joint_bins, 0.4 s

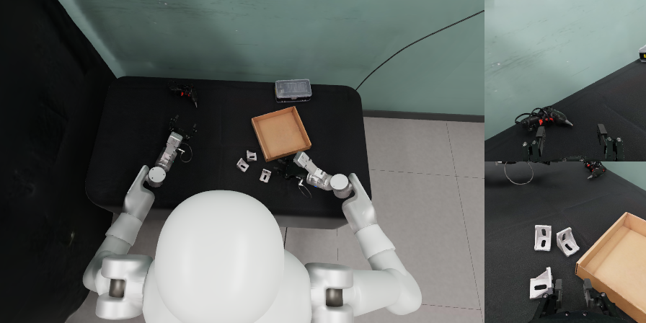R joints 10 53 -30 -92 31 3 40, 433 -163 71, 44 78 -44, 88 -47 4, 29. L joints -11 35 25 -82 -15 -7 2, 585 223 117, 95 -30 -8, -31 -89 -32, 70. Camera 38 -37 1153, 35 2 -94, 4 -100 -1

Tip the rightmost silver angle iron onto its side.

133 132 123 125 126 134 140 103 128 128 128 128 128 128 128 255
